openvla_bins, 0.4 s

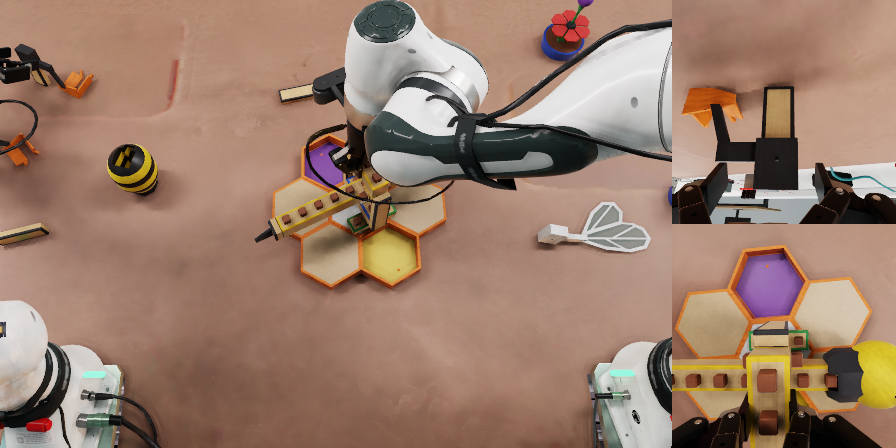R 54 -99 942, 0 36 93, 89 -42 16, 32. L -671 -355 1165, 38 -39 84, -88 -42 21, 76. Camera 1042, -2 -36 -93

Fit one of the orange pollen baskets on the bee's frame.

128 128 128 128 128 128 0 128 128 128 128 128 127 221
